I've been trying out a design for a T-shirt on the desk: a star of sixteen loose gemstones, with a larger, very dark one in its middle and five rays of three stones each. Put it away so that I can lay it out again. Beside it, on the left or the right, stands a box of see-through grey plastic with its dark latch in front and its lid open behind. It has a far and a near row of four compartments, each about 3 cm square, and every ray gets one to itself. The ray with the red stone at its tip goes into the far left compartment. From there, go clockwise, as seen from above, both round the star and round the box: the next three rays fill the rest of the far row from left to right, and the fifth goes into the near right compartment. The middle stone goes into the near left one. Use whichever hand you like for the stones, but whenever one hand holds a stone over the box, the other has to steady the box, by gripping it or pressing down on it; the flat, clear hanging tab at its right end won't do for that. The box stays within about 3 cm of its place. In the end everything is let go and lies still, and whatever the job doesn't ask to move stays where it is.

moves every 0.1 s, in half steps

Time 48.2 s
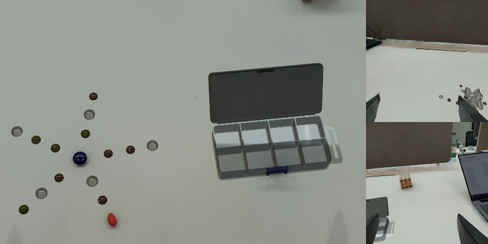C560 R571631316502504600600508497090 L428633312508508599600493492090

R497500503499494490487 L506500500497498508490
R493500507498490483487 L514502501492496518490
R482498513498476486480 L524502503481490515484
R474494518499464493486 L534500505473484508489
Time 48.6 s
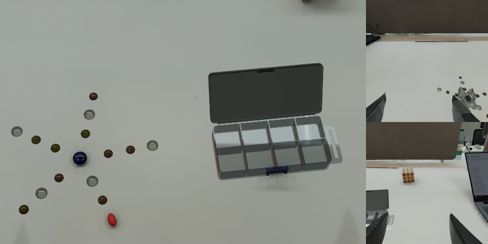C560 R570634318494509599600501506069 L433634313507519598600501493074

R460492525499448499479 L545506505462476502484
R450490529499438499485 L554514506453470499489
R442494534502428496480 L565526506446466494484
R439498536503422495486 L572536505441464491488
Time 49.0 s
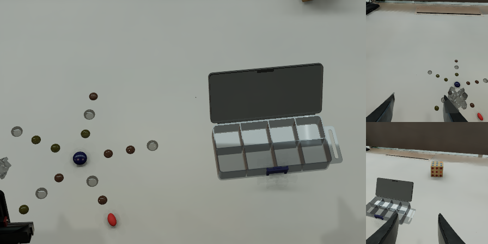C560 R563637324457516589590505543043 L447637315493550586600502507054

R438510539505416493480 L576546501435462488483
R438520539505416490486 L579554499433462485489
R440534535505416490480 L580560496432464481484
R443544532502418490486 L580562493433466479489
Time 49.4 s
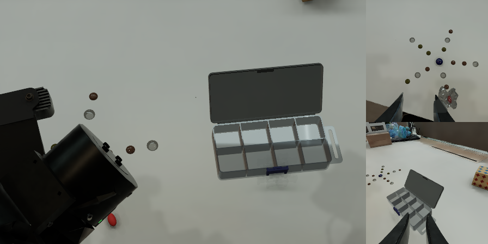C560 R553643334419520556557503582018 L465646317484582555596500527033

R446556524499426490479 L573558494439468480484
R450558516499432493485 L566554492443472481489
R457552506499442496500 L553546493453476483494
R465542500500450497500 L544538492460480485500
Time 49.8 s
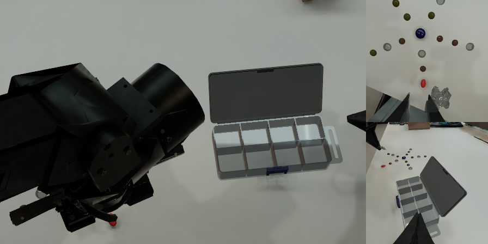C560 R545654341405526519521502598000 L478655319489597523590500543021

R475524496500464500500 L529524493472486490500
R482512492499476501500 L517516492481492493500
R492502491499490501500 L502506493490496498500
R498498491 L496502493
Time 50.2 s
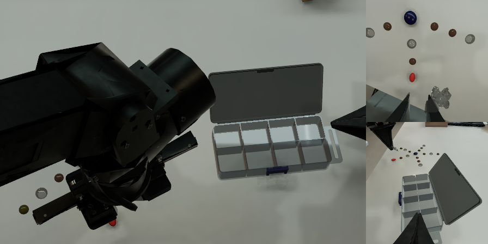C560 R543657341404526507507501600000 L482658319494599512588500548021

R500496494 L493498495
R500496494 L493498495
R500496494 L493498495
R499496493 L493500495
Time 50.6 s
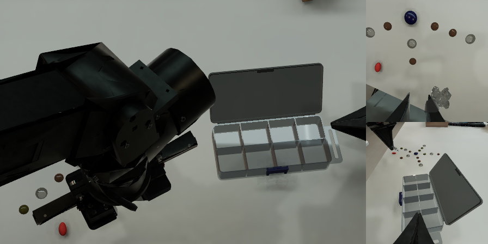C560 R543657341404526506507501600000 L482658319493599512588500548021

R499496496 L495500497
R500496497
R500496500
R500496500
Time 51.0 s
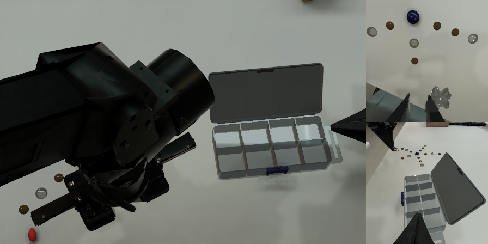C560 R542657340404526506507502600000 L481658318493599512588501548021

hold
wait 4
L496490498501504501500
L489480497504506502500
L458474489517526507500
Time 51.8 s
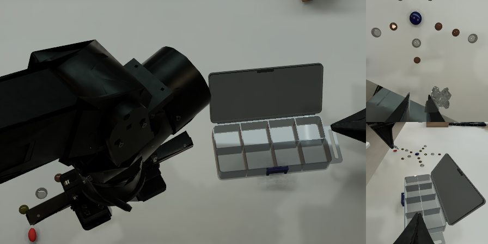C560 R542657340404526506507502600000 L479656317493599513589500546021

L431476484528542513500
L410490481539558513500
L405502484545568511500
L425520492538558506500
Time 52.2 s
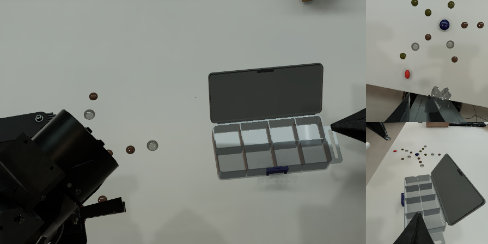C560 R542657340404526506507502600000 L463655311494594533598500518021

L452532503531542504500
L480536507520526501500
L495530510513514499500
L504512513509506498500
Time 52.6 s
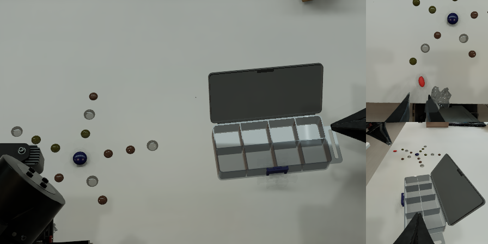C560 R542657340404526506507502600000 L456663310500589545600501499021

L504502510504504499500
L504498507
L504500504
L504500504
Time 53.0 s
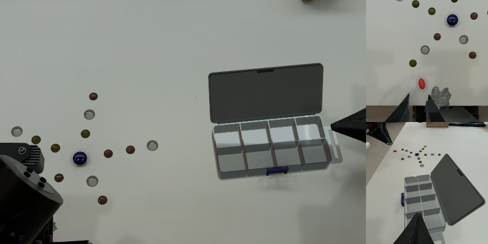C560 R542657340404526506507502600000 L456663310500589545600501498021

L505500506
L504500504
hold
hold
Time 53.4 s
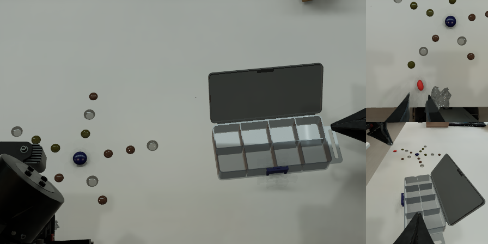C560 R542657340404526506507502600000 L456663310501589546600500497021

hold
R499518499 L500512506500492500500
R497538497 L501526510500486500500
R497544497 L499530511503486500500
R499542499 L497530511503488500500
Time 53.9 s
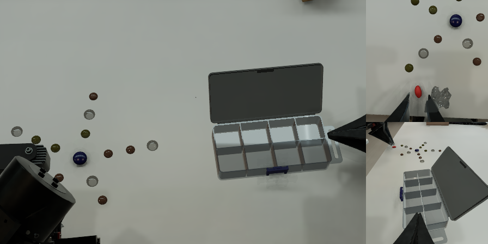C560 R542662340404526506507501600000 L457667312498589545600501502021

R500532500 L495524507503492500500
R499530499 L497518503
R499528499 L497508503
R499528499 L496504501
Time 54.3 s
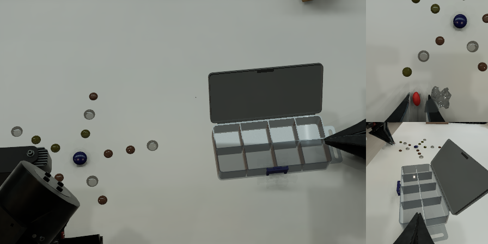C560 R542665340403524507507500600000 L457670313498589546600500505021

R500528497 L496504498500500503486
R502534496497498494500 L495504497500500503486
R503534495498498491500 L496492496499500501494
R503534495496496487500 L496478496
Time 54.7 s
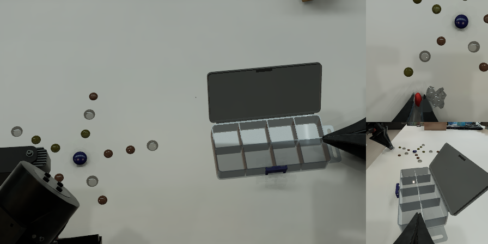C560 R542665341402519508508501600000 L457669313497589546600501505010

R505534493498496486500 L497470497
R503534492498496486500 L500466500
R503534492498496486500 L497480497
R505534490495498486500 L497492497
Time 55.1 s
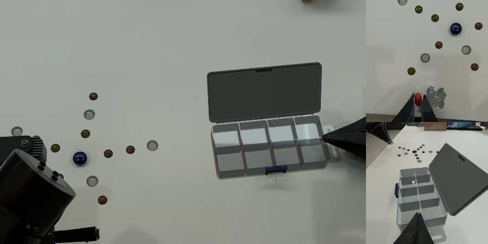C560 R542665341402519508508501600000 L457665313498588547600500505010

R505532490495498486500
R503532492497496484500
R505532490497496484500
R505532490497496484500
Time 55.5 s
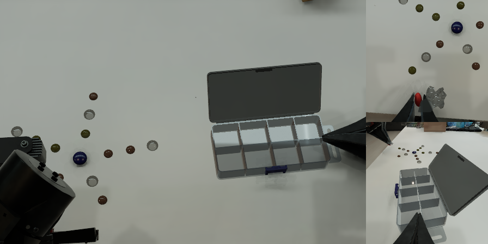C560 R542665341402518508509500600000 L456665313497589546600501505010

R505532490495496483500
R503532492495496483500
R503532492495496483500
R505532490497496484500
R505532490497496484500
R505532490497496484500
R503532492495496483500
R503530492495496483500 L503486500
R505526490495496483500 L505472503
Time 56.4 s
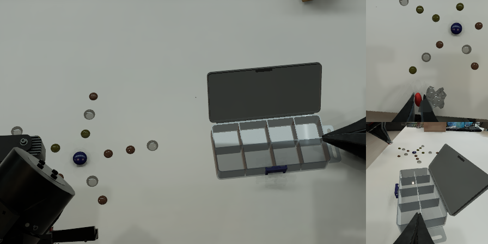C560 R542665341402518508509500600000 L457663313497589546600501505010

R505526490497496484500 L532454517500510500500
R505528490497496484500 L556446530500520500500
R503528492497496484500 L599460551499534501500
R505528490497496484500 L628480562497544503500
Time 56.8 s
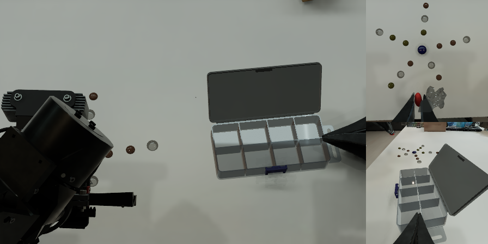C560 R542665341402518508508501600000 L470654321504588547600500491010

R505528490497496484500 L644496570499550501500
R505528490497496484500 L645500571500552500500
R503526492497496484500 L635504569500550500500
R503526492497496484500 L627504563500546500500
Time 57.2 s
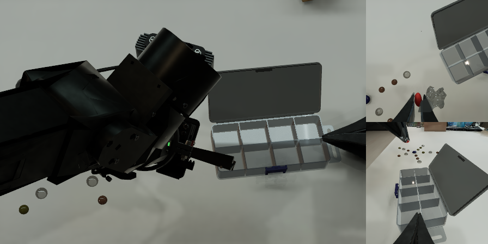C560 R542665341402519508508500600000 L494654334516589543594500465010

R505526490497496484500 L602510548501538501500
R505528490497496484500 L583516536500532503500
R503526492497496484500 L557522521499524501500
R503526492497498484500 L540526515499516501500
